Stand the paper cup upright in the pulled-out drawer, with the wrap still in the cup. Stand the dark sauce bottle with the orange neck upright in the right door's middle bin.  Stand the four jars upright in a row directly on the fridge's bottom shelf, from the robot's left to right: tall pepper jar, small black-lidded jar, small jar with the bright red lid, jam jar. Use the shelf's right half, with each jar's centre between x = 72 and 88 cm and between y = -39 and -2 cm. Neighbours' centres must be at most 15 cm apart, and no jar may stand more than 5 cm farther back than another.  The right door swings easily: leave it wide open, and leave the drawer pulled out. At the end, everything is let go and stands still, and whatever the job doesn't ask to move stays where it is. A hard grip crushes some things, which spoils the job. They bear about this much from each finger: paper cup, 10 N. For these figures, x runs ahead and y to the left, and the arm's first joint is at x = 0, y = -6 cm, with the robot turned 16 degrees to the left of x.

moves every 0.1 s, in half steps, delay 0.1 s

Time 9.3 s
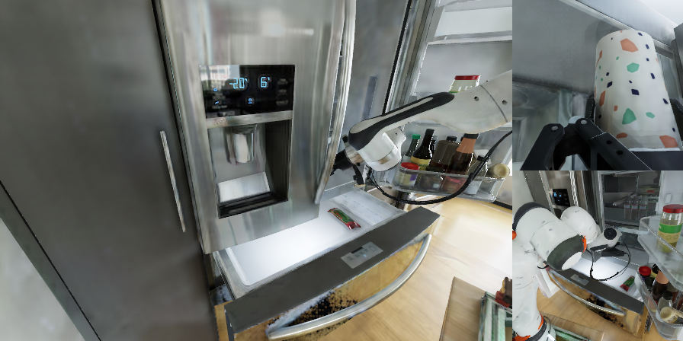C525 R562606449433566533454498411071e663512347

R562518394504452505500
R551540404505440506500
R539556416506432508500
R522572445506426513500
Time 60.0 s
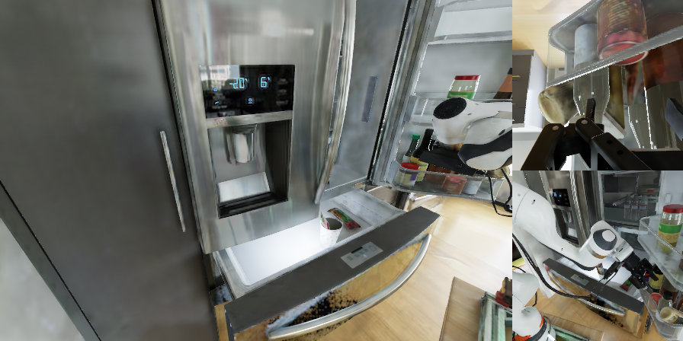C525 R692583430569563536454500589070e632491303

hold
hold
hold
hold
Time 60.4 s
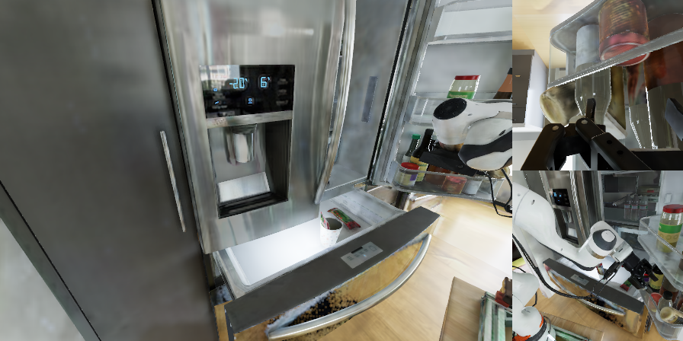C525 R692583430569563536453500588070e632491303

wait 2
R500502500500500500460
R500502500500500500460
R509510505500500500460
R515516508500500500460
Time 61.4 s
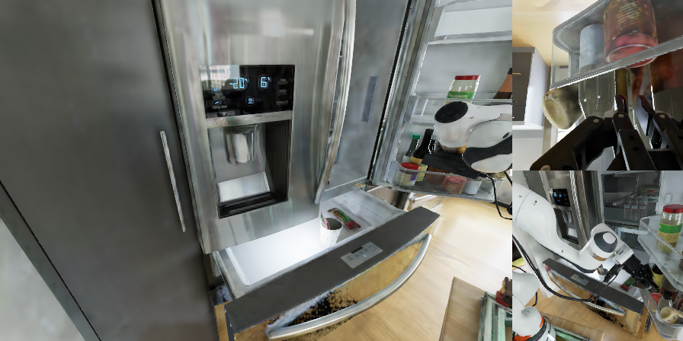C525 R695586430570562536453502588007e634491305

R535540536502502504493
R538538542
R541540542
R541540542
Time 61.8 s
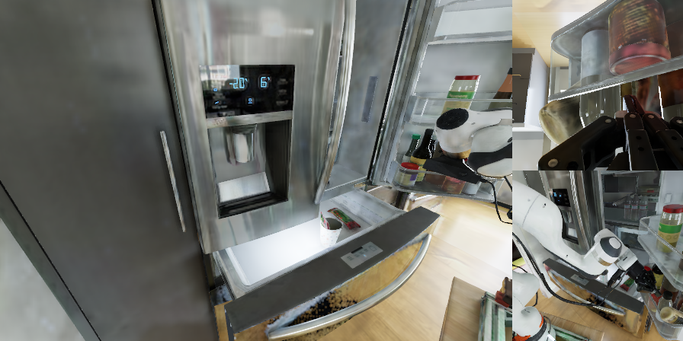C525 R700591432569562536453501588000e639491309

R534536537
R525532532
R517530525
R514528520
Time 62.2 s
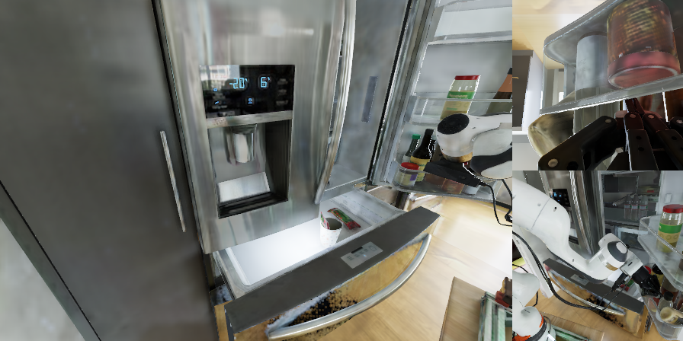C525 R703595434569563536453501588000e644492313

R511520519
R511512517
R512508516
R511508514
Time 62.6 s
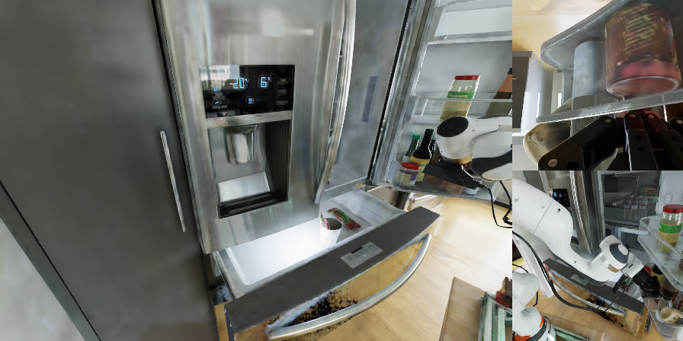C525 R703597435568563536453500588000e645492315

R511508514
R511508514
R511508513
R507508510
R504508505
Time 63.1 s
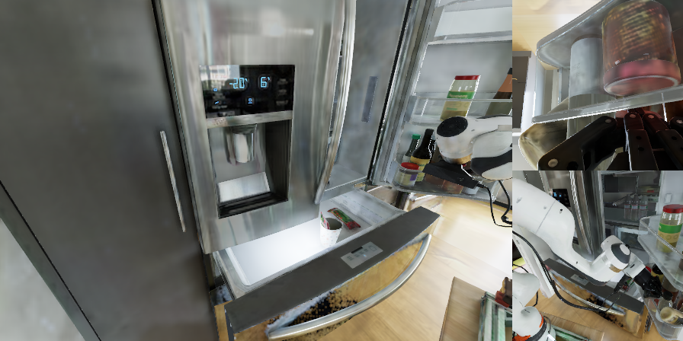C525 R704597436569563536453500588000e647493316

R500508500
R496506497
R494502496
R494500496
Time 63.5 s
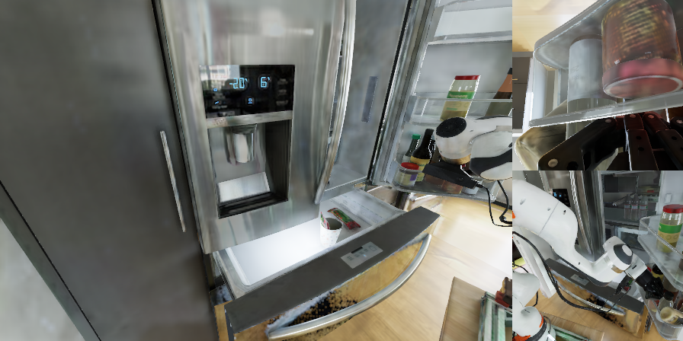C525 R705598437569563536454500589000e648493317

R491500495
R491500495
R494500496
R496500495
R497500495
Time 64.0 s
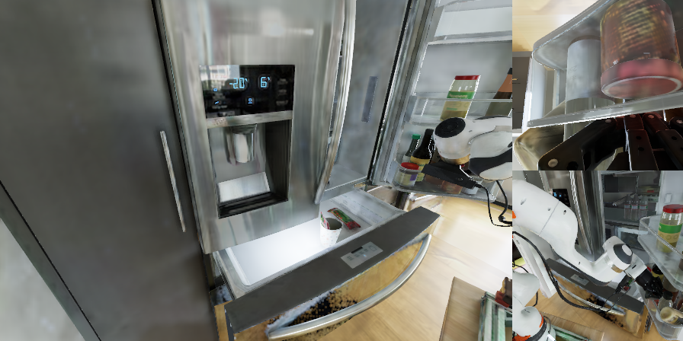C525 R704598437569563536454500589000e648493317

R497500495
R497500495
R497500495
R497500495
R497500495
R491500495
R484500494
R479500497500498500500
R476502501
R474502502
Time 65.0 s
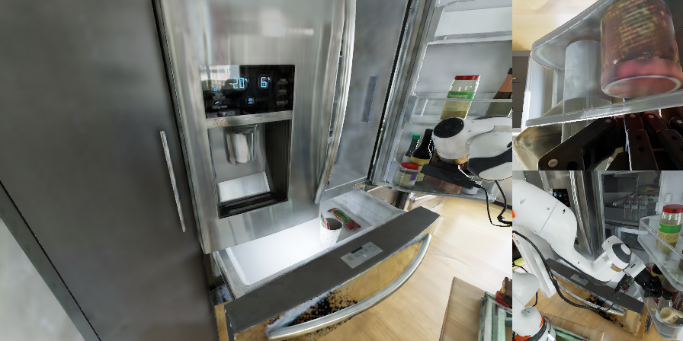C525 R702597437569563537453500588000e647493317

R473504504498496501500
R474504506
R474506506
R472506507499498503500
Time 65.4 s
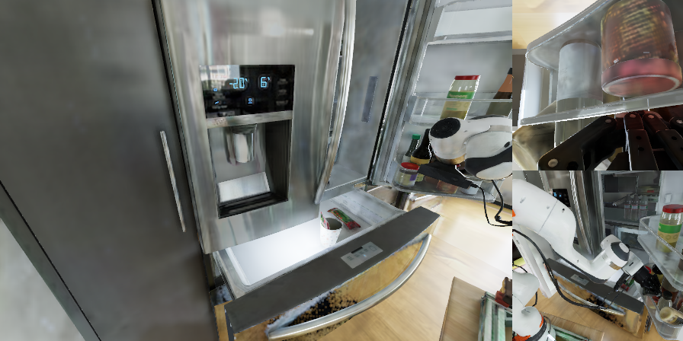C525 R700597438569562538452500588000e646493316

R470506508
R477506507
R484506503
R491498504498494505500
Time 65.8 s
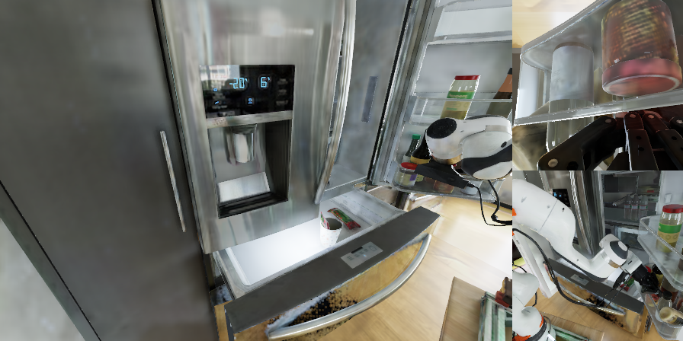C525 R697597439569562539451500587000e645493316

R495488504496488506500
R493482504495478507500
R494478501494468510500
R494480496491456509500
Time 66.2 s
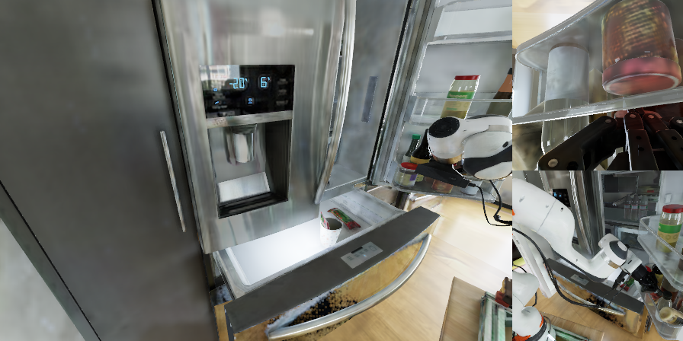C525 R695597439564564543444500583000e645492315

R494480492489448510500
R495480489488440508500
R493478490490434507500
R494478492492438506500
